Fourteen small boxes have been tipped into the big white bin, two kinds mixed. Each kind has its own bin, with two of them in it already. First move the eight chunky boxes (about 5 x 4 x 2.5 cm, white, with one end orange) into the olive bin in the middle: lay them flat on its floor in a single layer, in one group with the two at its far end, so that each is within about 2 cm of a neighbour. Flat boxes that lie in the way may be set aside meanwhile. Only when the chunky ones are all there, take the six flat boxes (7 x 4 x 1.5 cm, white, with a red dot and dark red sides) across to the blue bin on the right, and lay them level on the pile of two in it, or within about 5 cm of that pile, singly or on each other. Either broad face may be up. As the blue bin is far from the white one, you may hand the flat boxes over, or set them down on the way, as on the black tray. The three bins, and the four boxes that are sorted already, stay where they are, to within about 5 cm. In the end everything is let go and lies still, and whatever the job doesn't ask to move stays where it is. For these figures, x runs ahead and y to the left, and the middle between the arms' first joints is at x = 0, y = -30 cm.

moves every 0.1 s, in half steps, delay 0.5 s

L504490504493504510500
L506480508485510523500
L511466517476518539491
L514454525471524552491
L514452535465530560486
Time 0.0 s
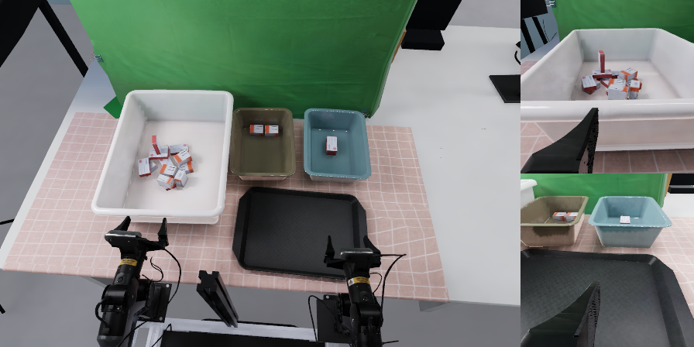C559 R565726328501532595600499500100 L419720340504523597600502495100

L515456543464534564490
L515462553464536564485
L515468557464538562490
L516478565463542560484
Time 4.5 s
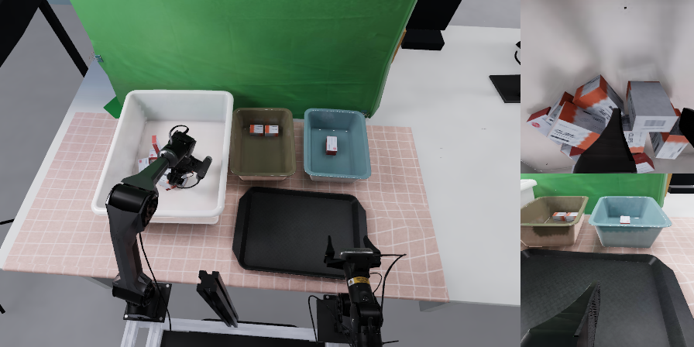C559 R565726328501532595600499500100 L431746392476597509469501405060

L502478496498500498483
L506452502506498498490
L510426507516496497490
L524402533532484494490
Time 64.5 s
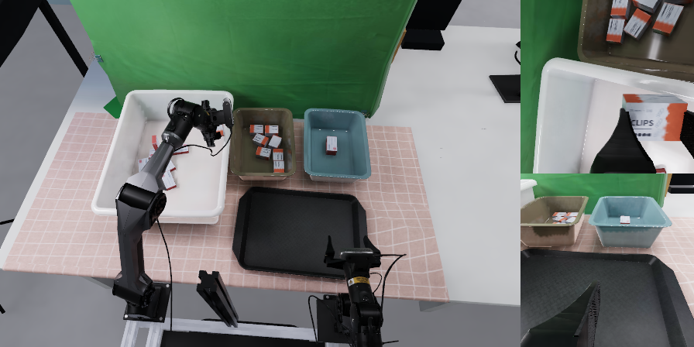C559 R565726328501532595600499500100 L469710419521585548514546412046

L512568503
L506528508
L504504508
L502490506
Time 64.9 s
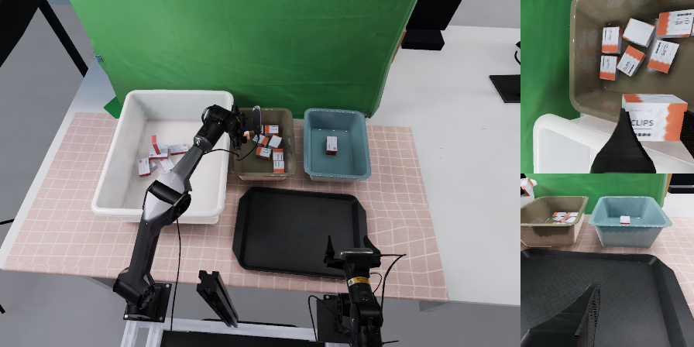C559 R565726328501532595600499500100 L488723420520587545504545411046

L502488504
L502486504
L502486504
L502488504
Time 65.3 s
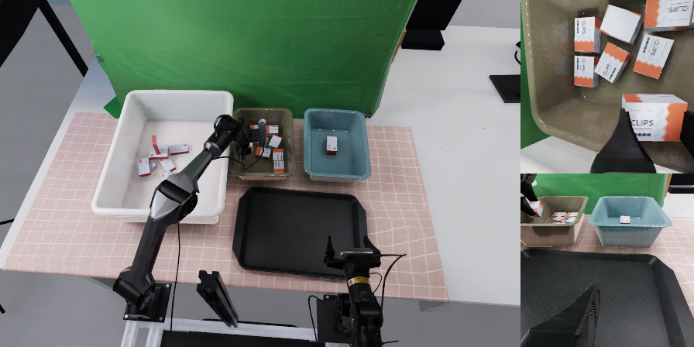C559 R565726328501532595600499500100 L490736420517590541503541409046

L502488504
L500488504
L500490502
L500490502
L500492502
L500496502
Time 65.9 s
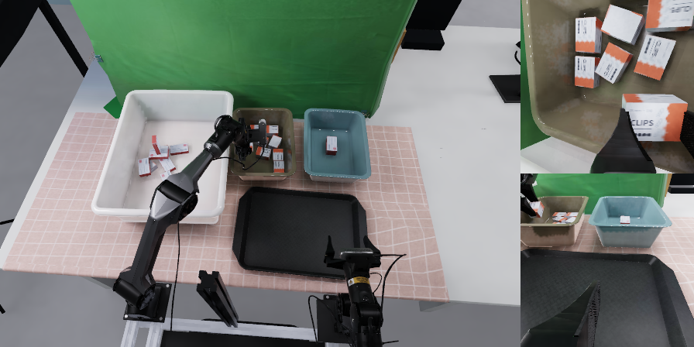C559 R565726328501532595600499500100 L490737420517590541503541409046

hold
hold
hold
hold
L500520500492500504490
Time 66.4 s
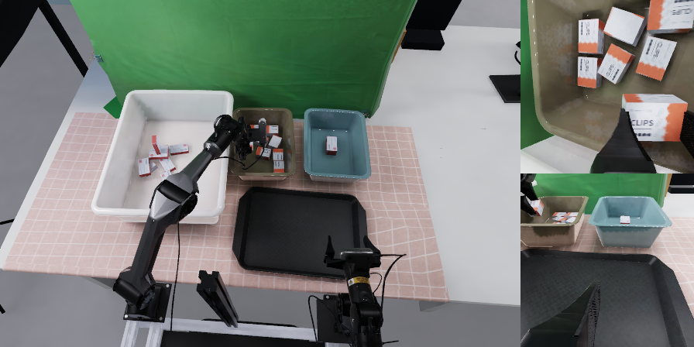C559 R565726328501532595600499500100 L490736420517589542503542409046

L500538500488500507490
L500566498484500509490
L500588496484500509490
L500584496484500509490
L500570496486500509490
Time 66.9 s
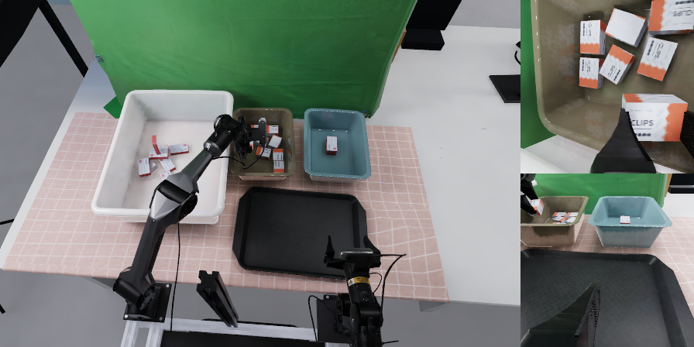C559 R565726328501532595600499500100 L491735421518589543504543410046

L500552496490500507490
L500542494494500504490
L500532494496500502518
L502528494496500502518
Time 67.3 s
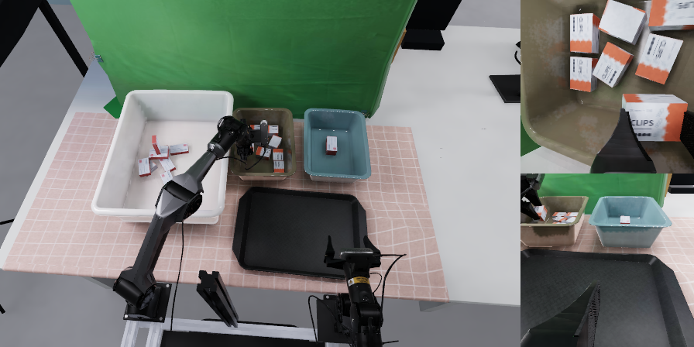C559 R565726328501532595600499500100 L491744422514592538503538407046

L500520496496500502511
L500516494
L500502494498500500500
L498490492
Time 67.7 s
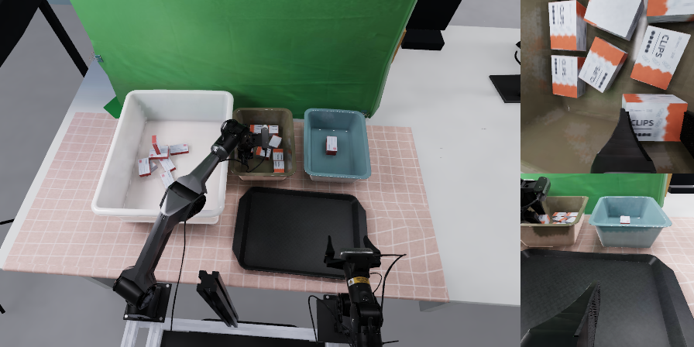C559 R565726328501532595600499500100 L491750422513593535502535406051

L495468490502500498500
L493450490506500496500
L494414494514500493517
L496386502519500489517
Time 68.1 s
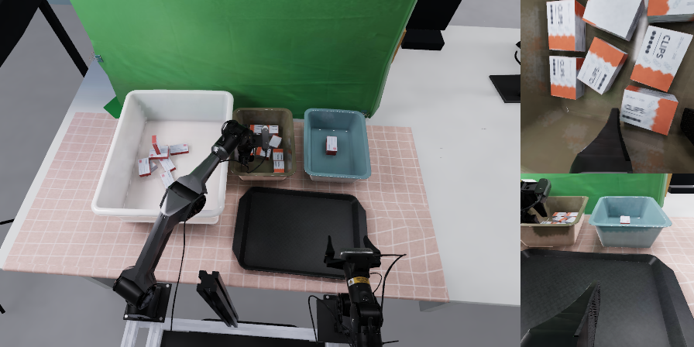C559 R565726328501532595600499500100 L491750422513593536502536407063

L488364503525498486521
L478352503527498486514
L434374504522494495507
L394400506516488503500
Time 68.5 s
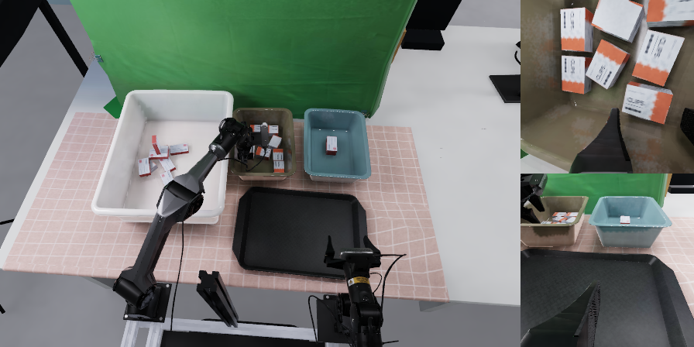C559 R565726328501532595600499500100 L491742421515591539503539408067

L352450509505484514500
L332484506495480518500
L325514496487480521500
L325530484481480523500
